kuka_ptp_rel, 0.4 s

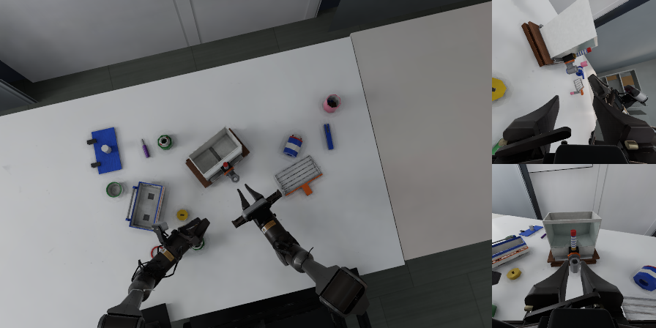R joints 43 97 -30 23 -46 -9, 360 -81 127, 87 36 -34, 37 -93 -2, 21. L joints -20 100 -23 43 -61 -84, 299 64 115, 54 -79 -29, -17 -44 88, 60. Camera 237 -64 1499, 15 -3 -99, -22 -98 0

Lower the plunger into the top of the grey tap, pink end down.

R: PTP_REL {A1 8.97, A2 -4.37, A3 6.72, A4 16.54, A5 -2.51, A6 -4.83}
R: GRIP(27.9)
L: GRIP(60.2)
